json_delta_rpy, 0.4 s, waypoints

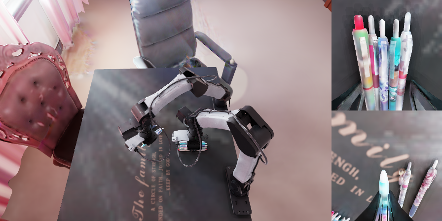R 396 12 57, -1 -1 -100, 69 -72 0, 10. L 176 13 16, 0 0 -100, 0 -100 0, 60. Camera 316 455 948, -1 -57 -82, -100 2 0

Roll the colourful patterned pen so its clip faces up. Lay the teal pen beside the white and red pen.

{"right": {"position": {"x": -10.3, "y": 3.7, "z": 1.6}, "rotation": {"roll": 1.5, "pitch": 1.8, "yaw": 0.4}, "grip": 0.03}, "left": {"position": {"x": -1.2, "y": 2.5, "z": 31.5}, "rotation": {"roll": 0.3, "pitch": 0.2, "yaw": -0.1}, "grip": 0.62}}
